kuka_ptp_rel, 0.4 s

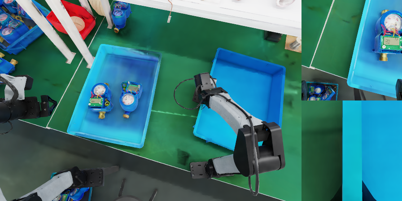R joints 7 96 56 -32 21 26, 350 -329 50, 33 -33 -89, -42 -89 17, 12. L joints 13 77 98 -84 7 11, 272 351 301, 46 -1 -89, 0 -100 1, 98. Camera 70 -38 802, 35 -1 -94, -7 -100 -2

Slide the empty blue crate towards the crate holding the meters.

R: PTP_REL {A1 8.18, A2 3.59, A3 4.36, A4 -2.89, A5 2.27, A6 6.38}
R: GRIP(0.0)
